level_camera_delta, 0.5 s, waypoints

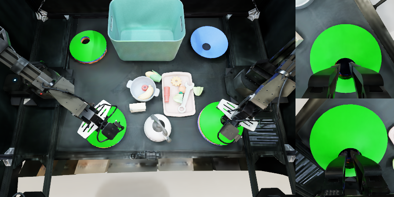R 333 739 135, -9 99 -11, -78 0 62, 6. L -181 745 125, 12 99 -8, -57 0 -82, 16. Camera 814, 1 95 31, 100 -1 0

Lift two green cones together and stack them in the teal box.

R498491498497500502539 L498496501500500499528
